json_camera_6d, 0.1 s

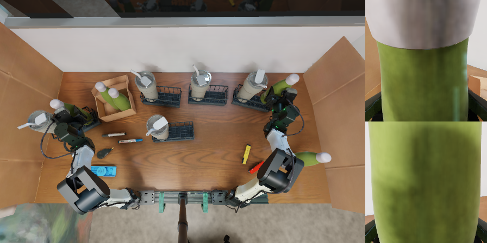R 487 -160 843, 20 -90 38, 98 20 -5, 70. L -558 -52 817, -52 -74 43, 84 -52 14, 65. Camera 981, 0 -27 -96
{"right": {"position": [0.487, -0.160, 0.843], "rotation": [0.034, -0.380, -0.924, 0.979, 0.199, -0.046], "gripper": 0.070}, "left": {"position": [-0.558, -0.052, 0.817], "rotation": [-0.118, -0.434, -0.893, 0.843, -0.519, 0.140], "gripper": 0.065}}

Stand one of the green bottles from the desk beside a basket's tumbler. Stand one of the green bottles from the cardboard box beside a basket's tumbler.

{"right": {"position": [0.491, -0.154, 0.880], "rotation": [0.062, -0.427, -0.902, 0.978, 0.205, -0.030], "gripper": 0.030}, "left": {"position": [-0.558, -0.050, 0.829], "rotation": [-0.122, -0.454, -0.883, 0.848, -0.510, 0.145], "gripper": 0.025}}
